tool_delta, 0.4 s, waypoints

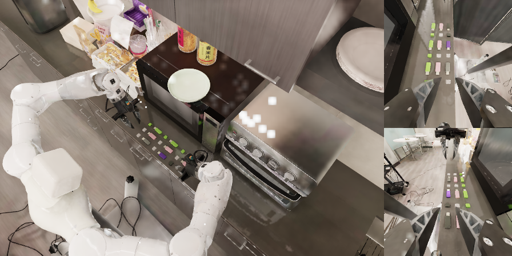R -51 1132 492, -59 63 50, 65 0 76, 33. L -269 1130 689, 37 87 -33, -67 0 -75, 32. Camera 1242, 0 86 51, 100 0 0

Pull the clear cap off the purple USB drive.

done
